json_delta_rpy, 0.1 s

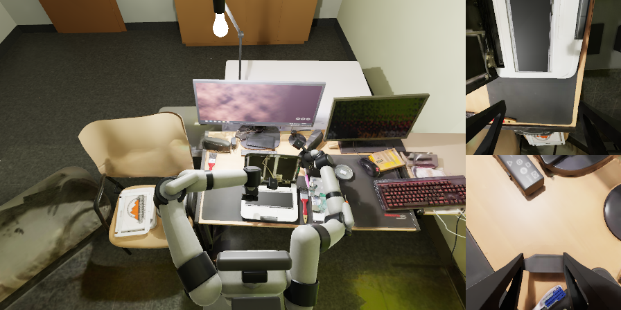R 600 -293 39, 37 45 -81, 78 -62 1, 46. L 359 -24 167, 8 -1 -100, -99 9 -8, 84. Camera -130 43 1156, 57 0 -82, -2 -100 -1

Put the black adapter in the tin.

{"right": {"position": {"x": 0.0, "y": 0.3, "z": 0.2}, "grip": 0.46}, "left": {"grip": 0.93}}
